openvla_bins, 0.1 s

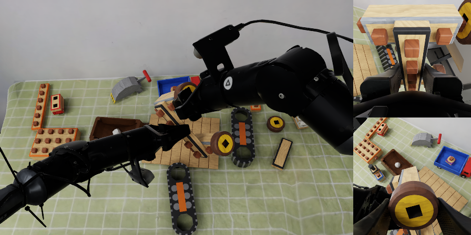R 25 -38 493, -49 5 87, 75 -49 45, 51. L 8 30 561, 85 -23 47, 47 -6 -88, 31. Camera 711, -5 -54 -84

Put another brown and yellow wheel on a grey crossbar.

128 126 125 131 127 130 97 128 128 131 127 127 129 45
